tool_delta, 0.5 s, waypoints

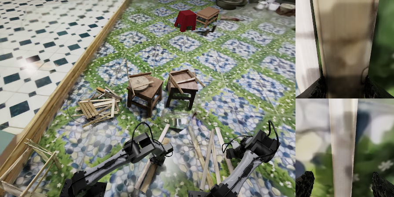R 663 1068 353, 2 100 2, 100 -2 -1, 67. L 101 1108 325, 0 100 1, 88 1 -47, 43. Camera 843, 3 76 65, 100 -3 0

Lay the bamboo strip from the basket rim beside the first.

R489498517502498499501 L495502515499499500487
